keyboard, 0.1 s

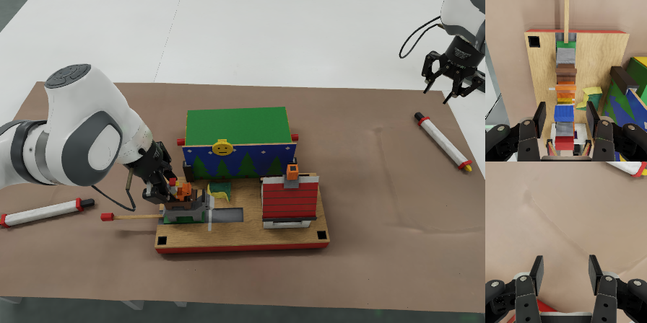R 509 563 609, 0 100 -1, 67 -1 -74, 51. L -164 628 363, 26 97 1, -5 1 100, 53. Camera 827, 0 82 57, 100 0 0

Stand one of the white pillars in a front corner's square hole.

L> x1
